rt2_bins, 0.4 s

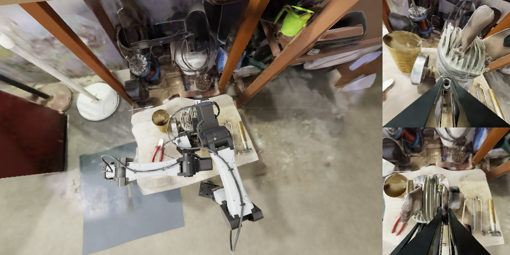R 344 -132 282, 51 20 -83, 37 -93 0, 11. L 270 -81 198, 86 23 -45, 39 -86 32, 16. Camera 136 -127 877, 25 5 -97, 20 -98 0

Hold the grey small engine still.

0 128 128 128 128 128 128 255 125 127 128 129 128 131 255
